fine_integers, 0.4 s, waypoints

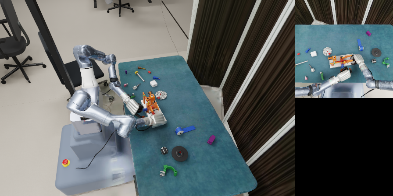R 415 -90 57, -13 78 -61, 99 14 -3, 43, tips -23 93 113, -39 129 134, -34 77 77, -48 82 64, -65 80 58. L 332 -36 73, 62 -8 -78, 11 -98 18, 59, tips -4 89 127, 11 135 149, 13 82 71, 32 78 72, 49 80 66. Camera 225 -829 1142, 12 65 -75, 98 -19 -1
41457,-8960,5657,-15408,-17552,-7290,4319,-2324,9346,11289,-3936,12879,13403,-3426,7750,7710,-4753,8165,6444,-6525,8034,5819,33173,-3623,7258,28300,2543,9713,5850,-369,8873,12733,1127,13518,14851,1312,8159,7149,3239,7845,7220,4928,8026,6561

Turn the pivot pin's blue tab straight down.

41418,-8964,5608,-15366,-17527,-7332,4798,-2272,9453,11149,-3935,12803,13390,-3420,7750,7701,-4753,8165,6444,-6525,8034,5819,33148,-2402,6550,28184,2451,10180,6401,-374,8929,12684,1132,13452,14848,1312,8159,7149,3239,7844,7220,4928,8026,6561
